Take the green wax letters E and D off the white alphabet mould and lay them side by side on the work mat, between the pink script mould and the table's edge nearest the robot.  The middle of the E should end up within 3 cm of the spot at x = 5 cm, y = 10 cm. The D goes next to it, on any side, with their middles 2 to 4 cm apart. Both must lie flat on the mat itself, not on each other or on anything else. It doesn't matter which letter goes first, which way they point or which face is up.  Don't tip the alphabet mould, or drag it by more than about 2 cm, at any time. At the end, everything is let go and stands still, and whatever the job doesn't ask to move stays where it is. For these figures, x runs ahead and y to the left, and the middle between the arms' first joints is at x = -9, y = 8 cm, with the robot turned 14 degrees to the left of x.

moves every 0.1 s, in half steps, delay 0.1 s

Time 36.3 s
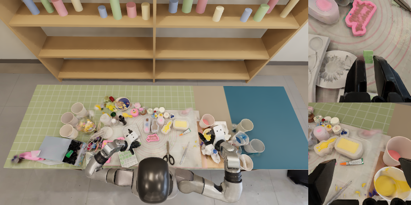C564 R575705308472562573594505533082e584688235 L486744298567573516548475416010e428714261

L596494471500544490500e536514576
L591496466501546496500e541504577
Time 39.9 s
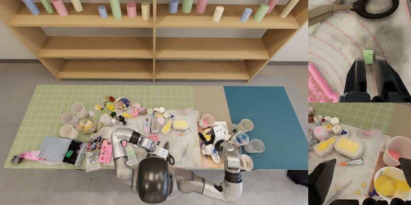C564 R575705308472562573594505533082e584688235 L509751284522597487458497409011e462692299

L503510505502502500504
L503514505
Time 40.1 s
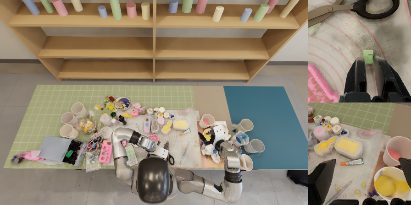C564 R575705308472562573594505533082e584688235 L509751284522597487458497409011e462693299

L505512505503502497490
L505510505
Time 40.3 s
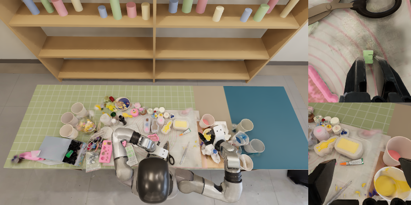C564 R575705308472562573594505533082e584688235 L509753284521597487458497409011e462693299

L505510505503502497504
L505506505
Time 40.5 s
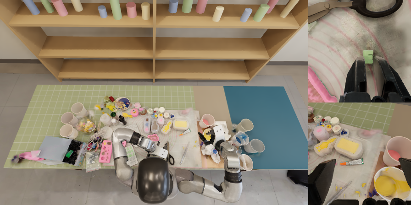C564 R575705308472562573594505533082e584688235 L509754284522597487458497409011e462694299

L505508503502502500490
L505508503
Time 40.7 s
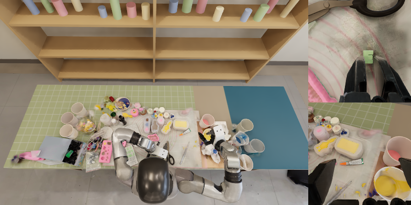C564 R575705308472562573594505533082e584688235 L509754284522597487458497409011e462695299

L505506503502502500504
L505502505
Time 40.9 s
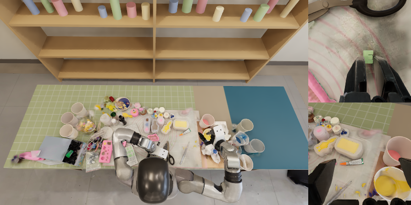C564 R575705308472562573594505533082e584688235 L509755284522597487458497409011e462695299

L505500503504502499490
L505500503
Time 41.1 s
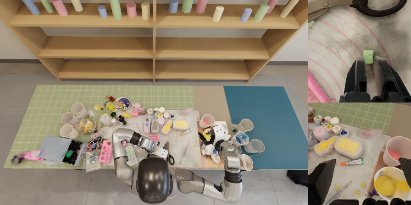C564 R575705308472562573594505533082e584688235 L509755284522597487458497409011e462695299

L503500503504502499504
L505500503
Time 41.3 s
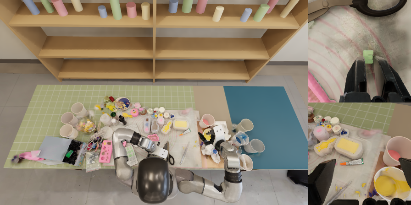C564 R575705308472562573594505533082e584688235 L509755284521597487458497409011e462695299

L505500503501500498490
L503500503
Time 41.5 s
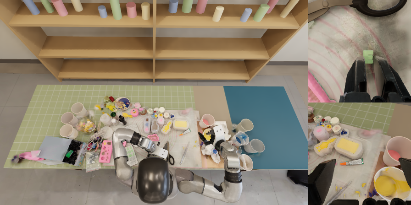C564 R575705308472562573594505533082e584688235 L509755284521597487458497409011e462695299

L505498503503500497504
L505500503
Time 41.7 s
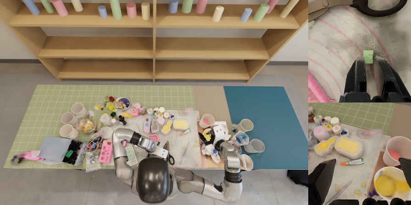C564 R575705308472562573594505533082e584688235 L509755284522597487459497409010e462695299

L503500503504502499490
L503500503
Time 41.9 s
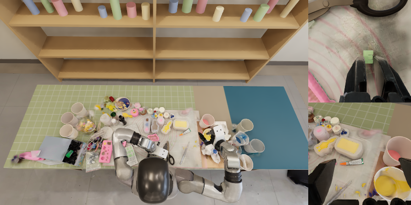C564 R575705308472562573594505533082e584688235 L509755284522597487459497409011e462695299

L505500503504502499504
L505498503504502499514
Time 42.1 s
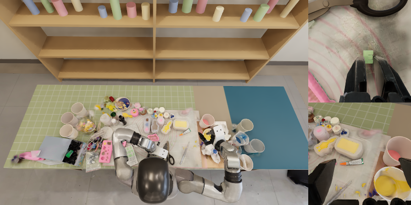C564 R575705308472562573594505533082e584688235 L509755284522597487459497409010e462695299

L503498503504502499511
L502496501502502500507
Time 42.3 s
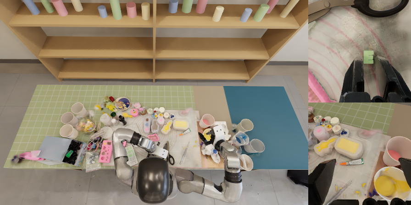C564 R575705308472562573594505533082e584688235 L509755285522597488459498409018e462696299

L502494501
L500472502
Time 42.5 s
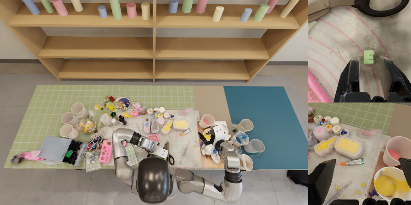C564 R575705308472562573594505533082e584688235 L509755285522597488459498409021e462695299

L501450504
L469434507
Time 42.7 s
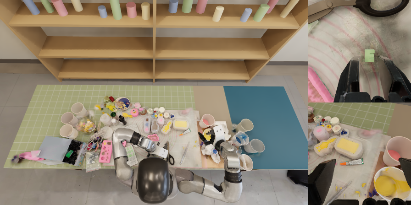C564 R575705308472562573594505533082e584688235 L509753285522597489459499409021e462694299

L439430510
L431452512500486500500
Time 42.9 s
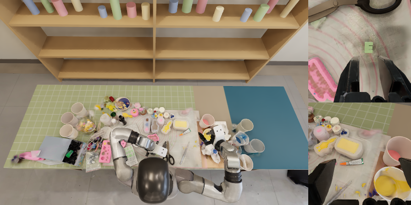C564 R575705308472562573594505533082e584688235 L505748286522597488460498408021e458689297

L448474508503476497500
L453492503500466498500
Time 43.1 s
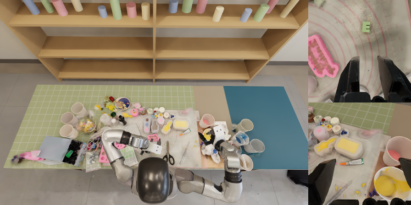C564 R575705308472562573594505533082e584688235 L499744288523597490466499406021e450686294

L448496506500460500500
L448498506500460500500
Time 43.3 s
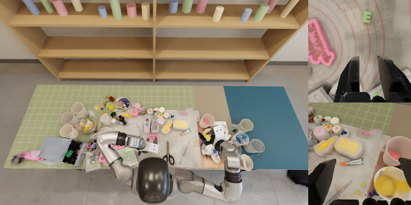C564 R575705308472562573594505533082e584688235 L494743289524597493477499403021e445686291

L448498504500460500500
L449498502500460500500
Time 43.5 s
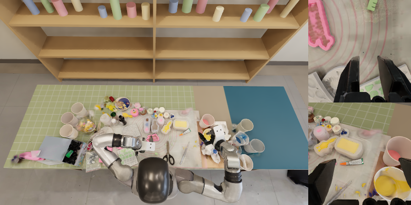C564 R575705308472562573594505533082e584688235 L489743289525597496490499400021e440685287

L451498501500460500500
L452500499500460500500
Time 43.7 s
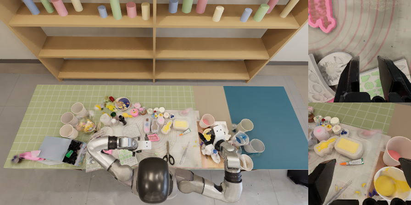C564 R575705308472562573594505533082e584688235 L484743290525597500504499400021e436685282

L451500499502458500500
L450500497500460500500
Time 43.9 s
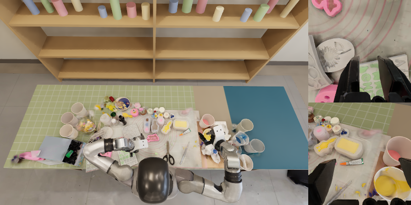C564 R575705308472562573594505533082e584688235 L479743290524597503517499401021e432684277

L450500495500460498500
L452502495500460498500
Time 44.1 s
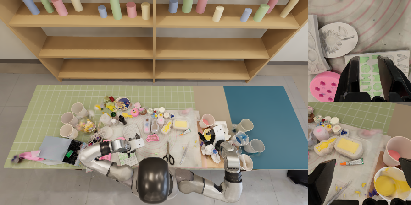C564 R575705308472562573594505533082e584688235 L474743290523597507530500405021e430683271

L451502493500460498500
L452504495500460498500
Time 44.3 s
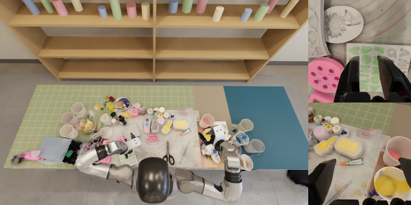C564 R575705308472562573594505533082e584688235 L469743290523597510543499410021e428683264

L452506495500462500500
L469506497500476500500
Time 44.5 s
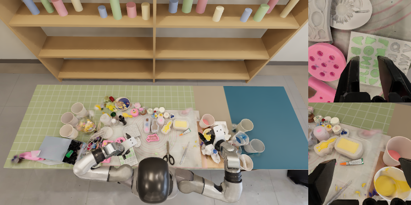C564 R575705308472562573594505533082e584688235 L465743289522597513555499416021e427682258

L475510500500478500500
L477512499500478500500
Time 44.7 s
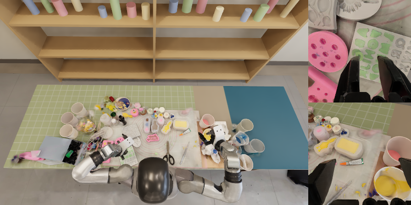C564 R575705308472562573594505533082e584688235 L462743288521597514561499421021e427681255

L473514500500476500500
L480512501500482500500
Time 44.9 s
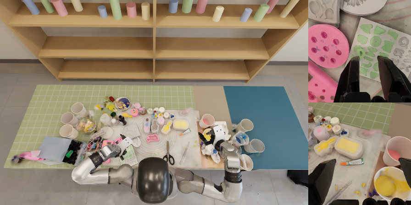C564 R575705308472562573594505533082e584688235 L460744288519597516566499425021e427681253

L486512501500490500500
L490514502
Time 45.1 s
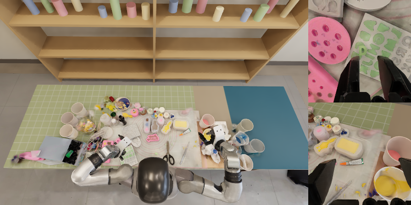C564 R575705308472562573594505533082e584688235 L459745288519597516570498428021e427681252

L493514504
L495514503500498500500
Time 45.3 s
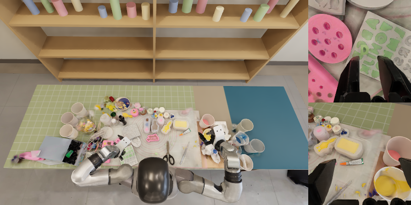C564 R575705308472562573594505533082e584688235 L458746288519597517571498429021e427681252

L495514503
L494514501
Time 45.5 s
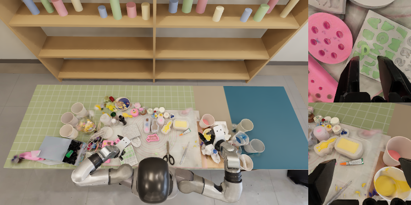C564 R575705308472562573594505533082e584688235 L458747288519597517571498430021e427681252

L496510501
L499506502
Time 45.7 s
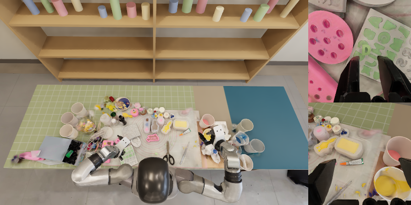C564 R575705308472562573594505533082e584688235 L457748288519597517571498430021e427681252

L499504502
L498504500
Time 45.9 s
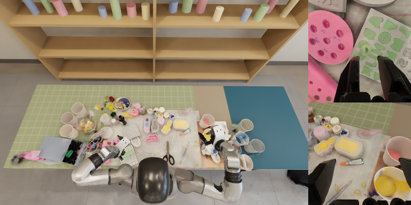C564 R575705308472562573594505533082e584688235 L457749288519597517571498430021e427681252

hold
hold
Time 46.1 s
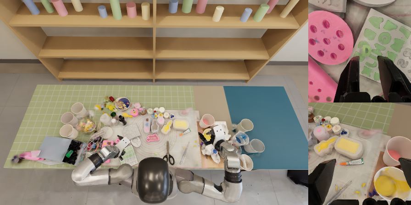C564 R575705308472562573594505533082e584688235 L457749288519597517571498430021e427681252

L501510504
L501514506
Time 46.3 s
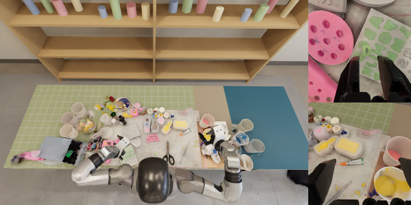C564 R575705308472562573594505533082e584688235 L457749288519597517571498430021e427681252

L502516508500498502500
L499514506
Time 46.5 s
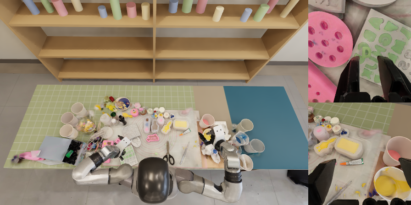C564 R575705308472562573594505533082e584688235 L458750289519597517571498430021e427682254

L501514504
L502514501
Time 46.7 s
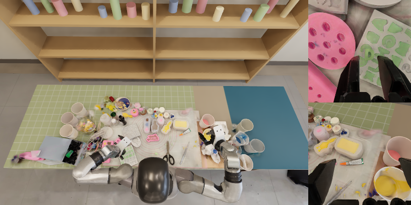C564 R575705308472562573594505533082e584688235 L457751289518597517571499430021e426682255

L502510501
L500510500
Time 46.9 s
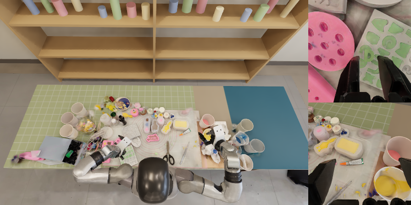C564 R575705308472562573594505533082e584688235 L458752289518597517572499430021e426683256

L500510500
L500508502
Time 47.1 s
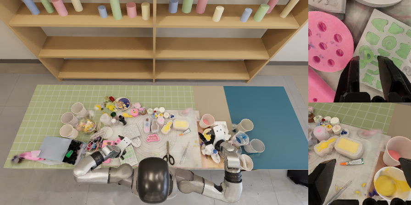C564 R575705308472562573594505533082e584688235 L458753289518597517572499431021e426683256

L500504502
hold
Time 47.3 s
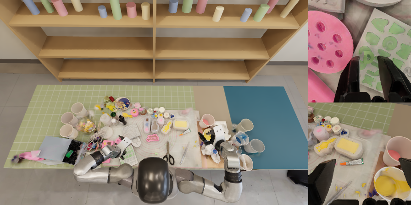C564 R575705308472562573594505533082e584688235 L458754289518597517572499431021e426683256

hold
hold
L498502500500500500485
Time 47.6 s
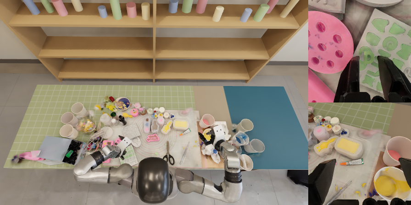C564 R575705308472562573594505533082e584688235 L458754289518597517572499431021e426683256

L498502500500500500485
L500500500500500500493
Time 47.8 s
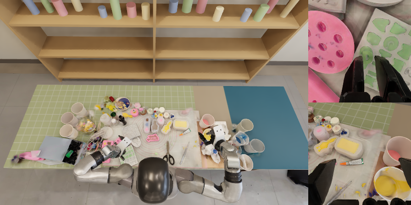C564 R575705308472562573594505533082e584688235 L458754289518597517572499431013e426683256

hold
hold
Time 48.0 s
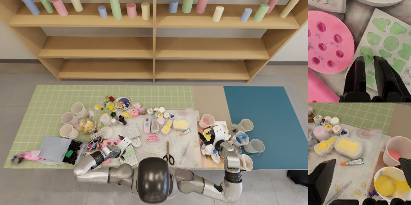C564 R575705308472562573594505533082e584688235 L458754289518597517572499431011e426683256

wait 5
L502482500500504500490
L502464501500506500490
